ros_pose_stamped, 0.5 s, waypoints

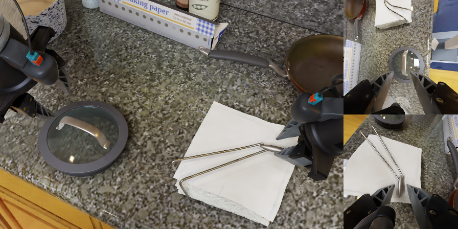R 593 -103 61, 10 54 -84, 98 9 17, 26. L 482 242 141, 27 -21 -94, -96 3 -29, 39. Camera 184 -76 602, 58 24 -78, 38 -92 0
right_pose: {position: {x: 0.5931, y: -0.1026, z: 0.0615}, orientation: {x: -0.628, y: -0.725, z: -0.244, w: 0.145}}
right_gripper: {position: 0.0262}
left_pose: {position: {x: 0.4815, y: 0.2416, z: 0.1408}, orientation: {x: -0.674, y: 0.717, z: -0.173, w: 0.027}}
left_gripper: {position: 0.0394}

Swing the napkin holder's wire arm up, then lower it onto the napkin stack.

right_pose: {position: {x: 0.5927, y: -0.1019, z: 0.0443}, orientation: {x: -0.629, y: -0.724, z: -0.244, w: 0.145}}
right_gripper: {position: 0.0260}
left_pose: {position: {x: 0.4814, y: 0.2414, z: 0.1409}, orientation: {x: -0.674, y: 0.717, z: -0.174, w: 0.028}}
left_gripper: {position: 0.0401}
